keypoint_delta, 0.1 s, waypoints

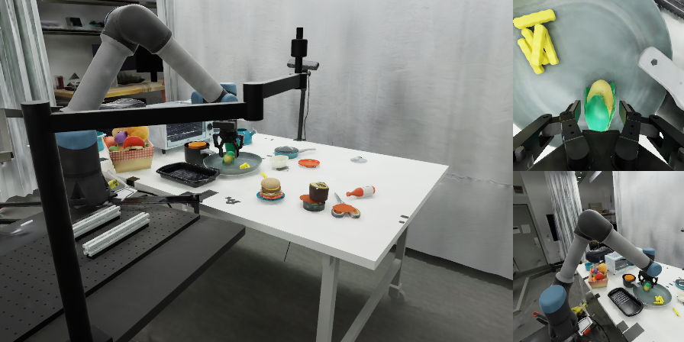R -121 478 1573, 0 100 -1, -98 0 19, 56. Camera 524, 0 33 94, 100 0 0

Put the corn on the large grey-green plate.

R500497500504500500495500501
